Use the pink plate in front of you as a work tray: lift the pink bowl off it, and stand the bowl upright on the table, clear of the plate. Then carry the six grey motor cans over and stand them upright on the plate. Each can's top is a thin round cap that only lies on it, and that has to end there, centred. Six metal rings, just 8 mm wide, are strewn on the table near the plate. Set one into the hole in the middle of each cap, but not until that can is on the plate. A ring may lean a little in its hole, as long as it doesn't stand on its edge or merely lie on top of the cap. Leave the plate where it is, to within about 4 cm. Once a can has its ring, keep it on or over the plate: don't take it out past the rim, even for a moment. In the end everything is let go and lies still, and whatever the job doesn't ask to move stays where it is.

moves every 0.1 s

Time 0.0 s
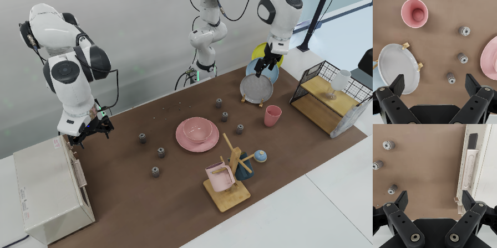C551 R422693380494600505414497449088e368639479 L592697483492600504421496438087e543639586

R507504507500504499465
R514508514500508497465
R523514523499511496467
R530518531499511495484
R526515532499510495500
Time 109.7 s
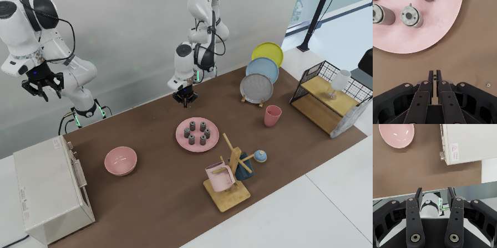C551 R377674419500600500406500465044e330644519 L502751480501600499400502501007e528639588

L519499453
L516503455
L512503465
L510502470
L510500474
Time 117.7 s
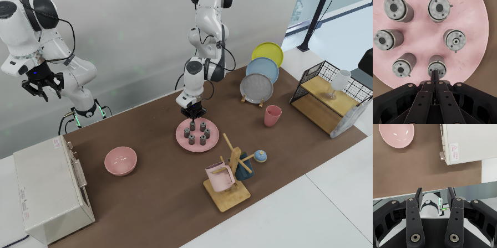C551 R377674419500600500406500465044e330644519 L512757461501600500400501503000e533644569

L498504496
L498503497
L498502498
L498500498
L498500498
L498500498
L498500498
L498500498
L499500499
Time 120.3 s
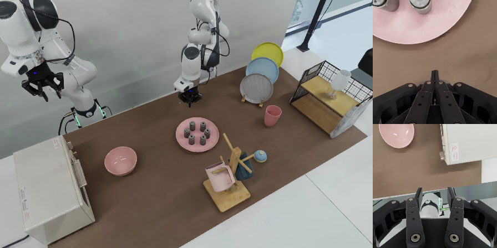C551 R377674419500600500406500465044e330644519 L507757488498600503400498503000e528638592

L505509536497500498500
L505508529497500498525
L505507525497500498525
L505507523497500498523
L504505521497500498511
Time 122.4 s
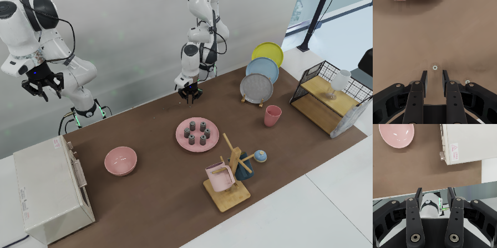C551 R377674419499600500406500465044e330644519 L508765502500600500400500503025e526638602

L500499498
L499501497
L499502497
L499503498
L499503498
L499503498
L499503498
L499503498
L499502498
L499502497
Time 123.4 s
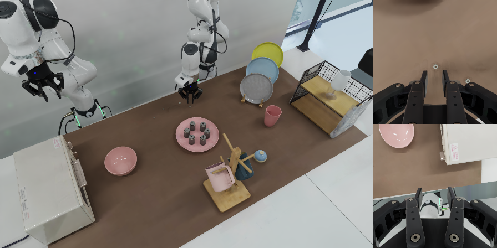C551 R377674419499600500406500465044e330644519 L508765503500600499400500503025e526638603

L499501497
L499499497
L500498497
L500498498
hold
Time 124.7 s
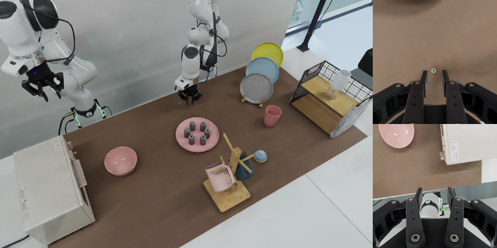C551 R377674419499600500406500465044e330644519 L507768502499600501400499503025e527638599

L502514502
L503512502
L503511502
L504510502
L504509502
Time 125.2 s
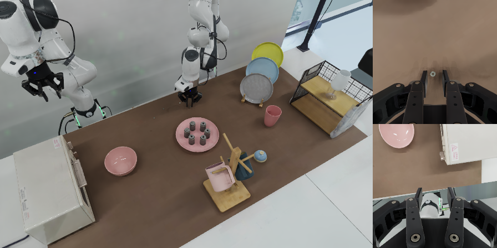C551 R377674419499600500406500465044e330644519 L507772502498600501400498503025e527638596

L504508502
L504507500498500497500
L503507499498500497500
L504505499498500497500
L504504500498500497500
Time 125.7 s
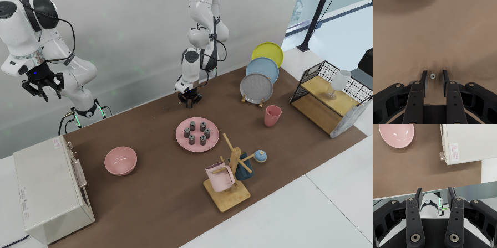C551 R377674419499600500406500465044e330644519 L507773502498600501400498503025e527638595

L504503500498500497500
L504503500498500497500
L504503500498500497500
L503503501
L502502502
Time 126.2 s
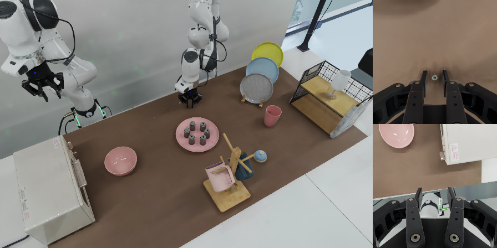C551 R377674419499600500406500465044e330644519 L507774501500600500400500503025e527638595

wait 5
L501500502
L501500502
L501500502
L501500502
L501500502
L501500502500500500475
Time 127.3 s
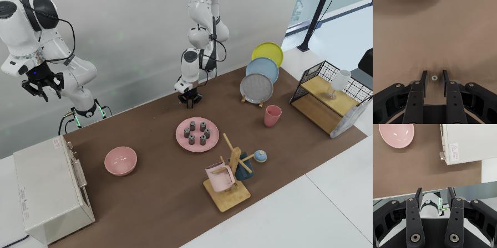C551 R377674419499600500406500465044e330644519 L507774501500600500400500503024e527638595

L501500502500500500475
L501500502500500500477
L501497503501500500492
L501497503500500500493
L501497503501500500493
L501497503501500500493
L501497503
L501497503
L501497503
L500497503
L501488502
L501478501
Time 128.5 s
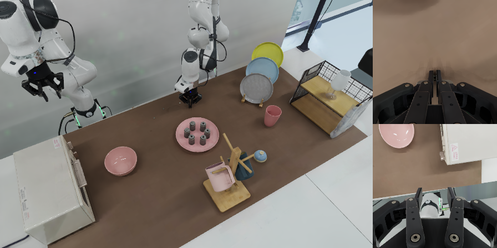C551 R377674419499600500406500465044e330644519 L508773502501600501400501503007e527638595

L503464492
L505452483
L508444469
L511442460
L513452454
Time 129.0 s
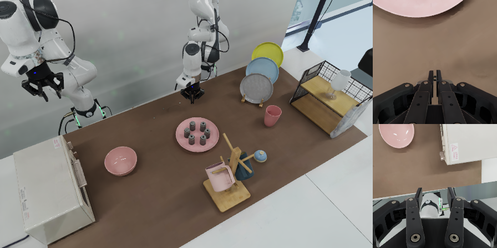C551 R377674419499600500406500465044e330644519 L511758496501600500400501501007e527638600

L515463451
L514475454
L513488451501502502493
L513497447502502502493
L512503447502503502493
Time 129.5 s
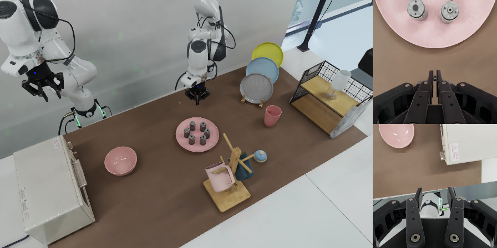C551 R377674419499600500406500465044e330644519 L518749483502600498400502500007e528638595

L513506446503503502493
L512507449502502502493
L511507453502502501493
L508505463502502501493
L507504468
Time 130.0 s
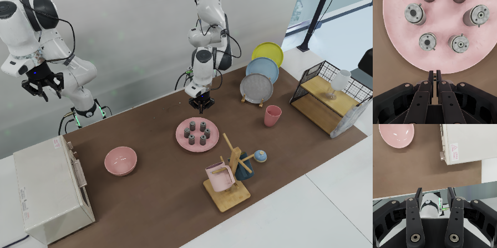C551 R377674419499600500406500465044e330644519 L522751470501600499400501501007e532640581

L506503471
L507502473
L506503475
L506503477
L506504478
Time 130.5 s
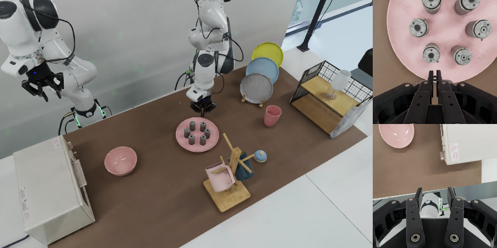C551 R377674419499600500406500465044e330644519 L523752465501600499400501501007e534641576

L506504479
L506504479
L506504480
L505503483
L504502485
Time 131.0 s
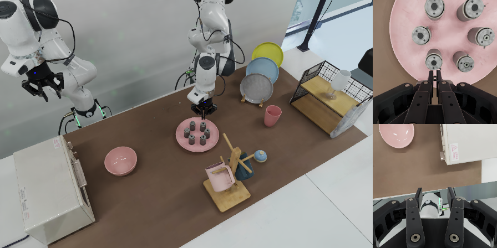C551 R377674419499600500406500465044e330644519 L524752462500600499400500501007e535642574

L503502487
L503501488
L503501489
L503502489
L502502489
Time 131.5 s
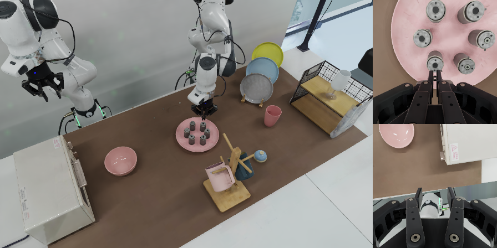C551 R377674419499600500406500465044e330644519 L525752460501600500400501502007e535643572

L501503492
L500502495
L499501498
L498499501
L499497502
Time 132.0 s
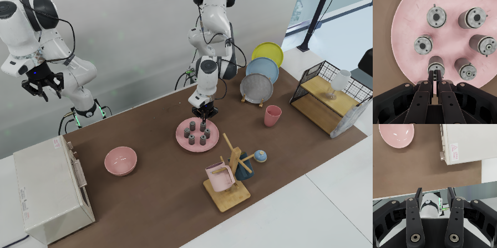C551 R377674419499600500406500465044e330644519 L525754458500600500400500503007e536644569

L499497503
L500498503
L501498503
L502498503
L501498503
L501498503
L500498503
L500498503
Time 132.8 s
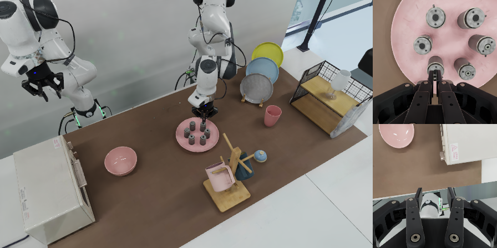C551 R377674419499600500406500465044e330644519 L525753458500600500400500503007e536644570

L500499503
L500500503
L500501503
L500502502
hold
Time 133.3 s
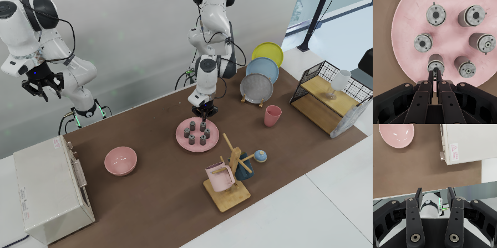C551 R377674419499600500406500465044e330644519 L525753459500600501400500503007e536643570

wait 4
L500503498
L500506498
L500509498
L500511498
L500512498
L500511497
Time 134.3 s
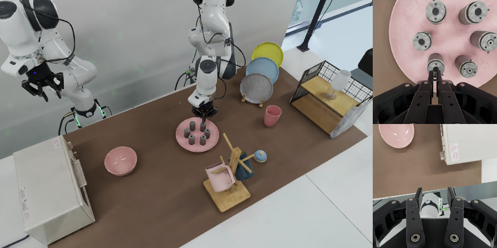C551 R377674419499600500406500465044e330644519 L525755460500600500400500503007e536643570

L500510496
L500508495
L500507495
L500506494
L500505494
L500505494
L500505494
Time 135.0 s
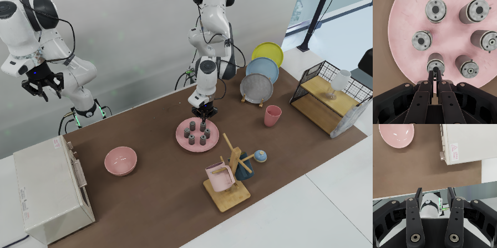C551 R377674419499600500406500465044e330644519 L525756460500600500400500503007e536643570

L500505494
L499505495
L499504496
L499502496
L499500497
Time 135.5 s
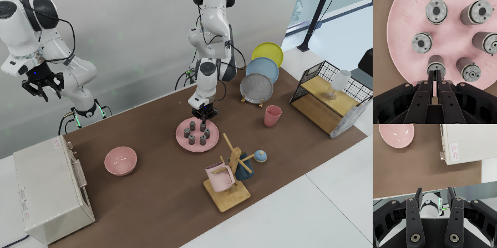C551 R377674419499600500406500465044e330644519 L525758459500600500400500503007e536644569

L499498497
L499498498
L499498499
hold
hold
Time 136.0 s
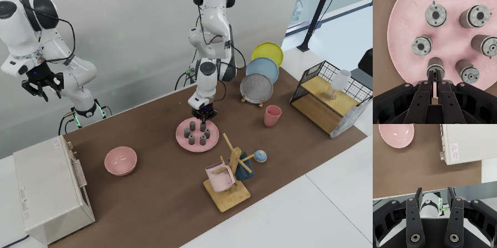C551 R377674419499600500406500465044e330644519 L525757459500600500400500502007e536644569

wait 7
L500501501
L500502500
L500502500
L500502500
hold
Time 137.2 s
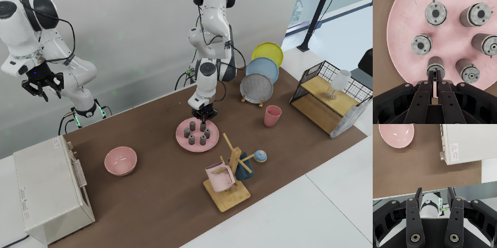C551 R377674419499600500406500465044e330644519 L525758459500600500400500503007e536644568

hold
hold
L500501500
L499502499
L499502499
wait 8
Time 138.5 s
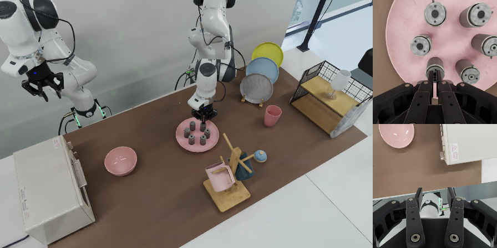C551 R377674419499600500406499465044e330644519 L525758459500600500400500503007e536644568

hold
hold
L500500500500500500514
L500500500500500500506
L500500500500500500506
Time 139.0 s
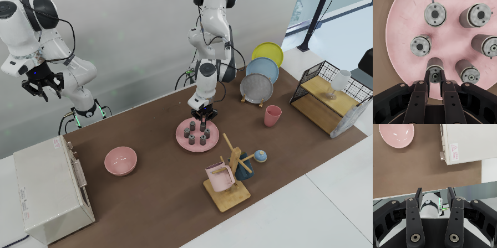C551 R377674419499600500406499465044e330644519 L525758459500600500400500503015e536644568

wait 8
L500496500
L500493500
L500492501
L500492502
L500494504
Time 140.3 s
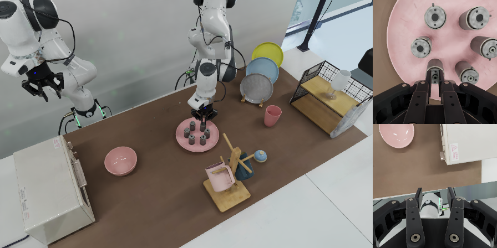C551 R377674419499600500406499465044e330644519 L525757458500600499400500502013e536644568

L500495505
L500496505501500500486
L500497505501500500486
L500499505501500500488
L500501505
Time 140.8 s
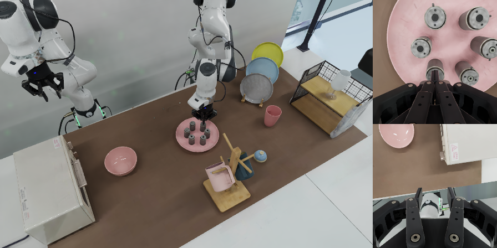C551 R377674419499600500406499465044e330644519 L525757458500600499400500502000e536644568

L500503505
L500505505
L500505505
L500504505
L501502504
L501501504
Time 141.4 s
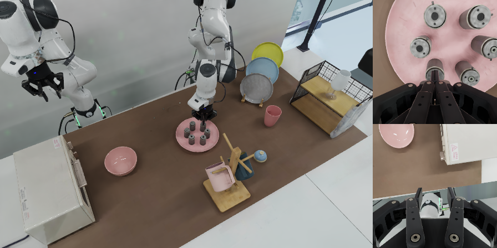C551 R377674419499600500406499465044e330644519 L525758458500600500400500502000e536645568

L501501504
L501501504
L501501504
L501500504
L501500504
L501500504
L501500504
L501500503
L501500503
L501500502
L500501502
